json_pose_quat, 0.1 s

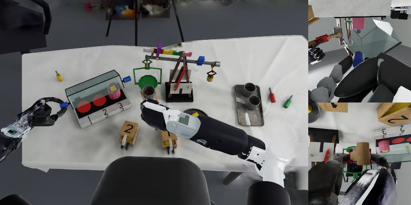R 394 14 130, 70 22 -68, -26 97 6, 38, tips 20 -5 149, 13 55 147, 0 30 93, -13 21 91, -33 33 93. L 422 318 92, 48 -88 1, 88 48 2, 15, tips 18 15 147, 29 57 136, 28 31 78, 40 30 74, 52 32 72. Camera 2 2 895, 48 1 -88, 1 -100 0
{"right": {"position": [0.394, 0.014, 0.130], "rotation": [0.394, -0.107, 0.910, 0.077], "gripper": 0.038, "thumb": [0.020, -0.005, 0.149], "index": [0.013, 0.055, 0.147], "middle": [0.000, 0.030, 0.093], "ring": [-0.013, 0.021, 0.091], "little": [-0.033, 0.033, 0.093]}, "left": {"position": [0.422, 0.318, 0.092], "rotation": [0.615, 0.366, 0.599, -0.358], "gripper": 0.015, "thumb": [0.018, 0.015, 0.147], "index": [0.029, 0.057, 0.136], "middle": [0.028, 0.031, 0.078], "ring": [0.040, 0.030, 0.074], "little": [0.052, 0.032, 0.072]}}

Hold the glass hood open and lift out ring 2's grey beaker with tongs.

{"right": {"position": [0.399, 0.008, 0.128], "rotation": [0.395, -0.100, 0.910, 0.072], "gripper": 0.000}, "left": {"position": [0.402, 0.308, 0.066], "rotation": [0.607, 0.369, 0.601, -0.366], "gripper": 0.000, "thumb": [0.018, 0.014, 0.147]}}
